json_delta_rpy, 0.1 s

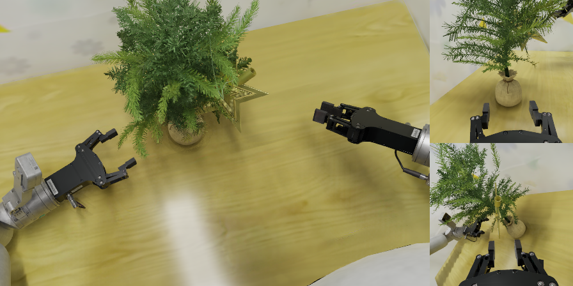R 377 -178 220, 65 73 -22, 49 -62 -61, 29. L 459 158 80, 33 -94 0, -94 -33 0, 60. Camera 122 69 897, 35 -9 -93, -26 -97 0

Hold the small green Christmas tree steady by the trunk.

{"right": {"position": {"x": 2.0, "y": 1.9, "z": -0.2}, "rotation": {"roll": 0.5, "pitch": -0.4, "yaw": 0.5}, "grip": 0.39}, "left": {"position": {"x": 1.7, "y": -7.5, "z": -1.0}, "grip": 0.84}}
